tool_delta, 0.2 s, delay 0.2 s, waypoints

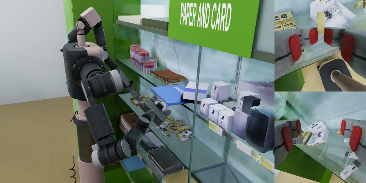R 149 609 1418, 29 21 93, 68 65 -35, 106. L 28 677 1658, 62 78 -8, -2 -9 -100, 16. Camera 744, 0 34 94, 100 0 0

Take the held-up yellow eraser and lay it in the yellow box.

R500500500500500500500 L488450498507495493499
